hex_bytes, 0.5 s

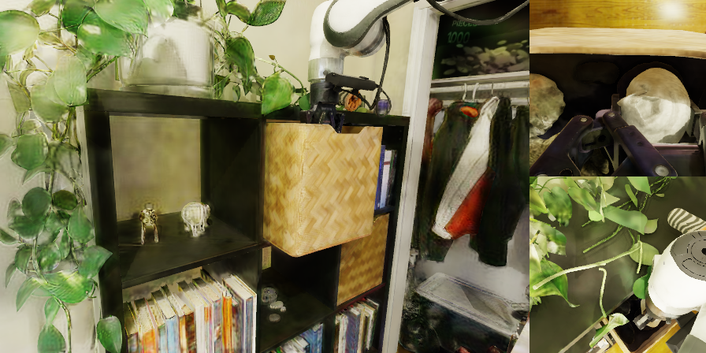R 153 54 728, 1 100 0, -83 1 -55, 56. Camera 319, 1 18 98, 100 -3 0

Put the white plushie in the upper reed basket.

7FD80182480B80E7F0267
